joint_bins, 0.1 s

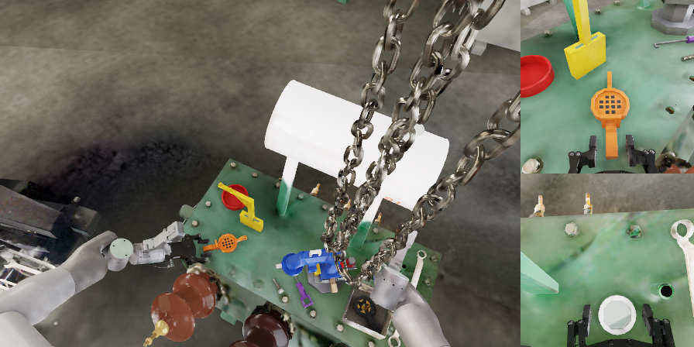R joints 69 28 -94 -67 120 22 -46, 596 -186 20, 51 -4 -86, -8 -100 0, 63. L joints -27 73 68 -79 -60 -17 -31, 430 320 16, 59 -64 -50, -73 -68 1, 36. Camera 149 0 1107, 47 22 -86, 43 -90 0

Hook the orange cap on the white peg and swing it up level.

128 128 128 128 128 128 128 219 128 128 128 128 128 128 128 116
